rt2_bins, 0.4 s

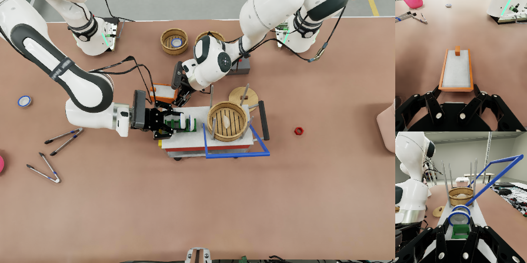R 526 -47 219, -5 94 -35, 100 5 -1, 60. L 299 -104 16, -8 -61 -79, -99 13 0, 89. Camera 829 27 933, -35 -2 -94, 0 100 -2

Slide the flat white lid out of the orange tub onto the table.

0 128 128 128 128 128 128 198 128 128 128 128 128 128 0
